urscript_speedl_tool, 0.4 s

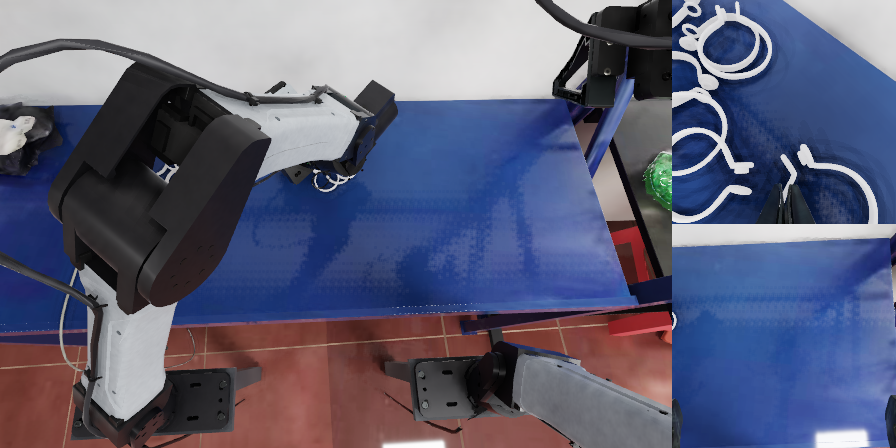R 265 252 232, -2 89 45, 100 1 2, 98. L -76 535 341, -56 67 49, 68 2 73, 4. Camera 556, 3 94 35, 100 -3 0

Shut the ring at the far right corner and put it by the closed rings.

speedl(in_tool([0.000, 0.000, 0.000, 0.00, 0.00, 0.00]), a=5) # right
rq_move(0) # right
speedl(in_tool([-0.025, -0.009, 0.000, 0.00, 0.01, 0.00]), a=5) # left
rq_move(255) # left
